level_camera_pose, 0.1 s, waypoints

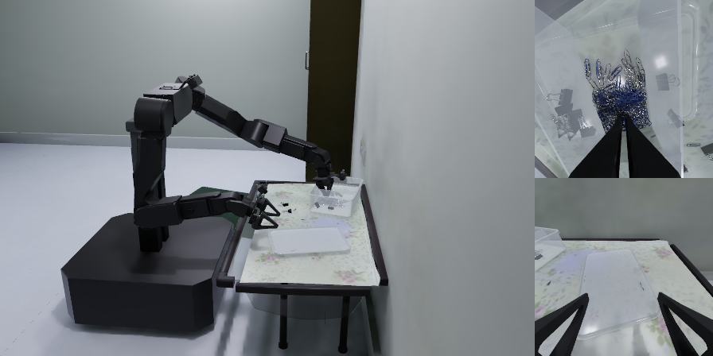R 31 723 1545, 92 37 -10, -10 -1 -99, 99. L 264 788 1942, 17 98 -8, -53 2 -85, 6. Camera 828, 0 34 94, 100 0 0
R508681636592537490490499401099 L566697735517598492447502415006

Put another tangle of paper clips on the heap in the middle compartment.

R508682636 L568694736519598492447503415012
